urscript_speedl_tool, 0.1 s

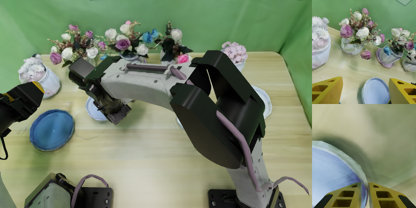R -139 544 260, -13 98 14, 70 20 -69, 6. L -316 386 250, 19 34 92, 87 -49 0, 51. Camera 584, -1 88 48, 100 1 0

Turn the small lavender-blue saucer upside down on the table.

speedl(in_tool([0.000, -0.004, -0.003, 0.00, 0.00, 0.00]), a=5) # right
rq_move(255) # right
speedl(in_tool([0.000, 0.000, 0.000, 0.00, 0.00, 0.00]), a=5) # left
rq_move(116) # left
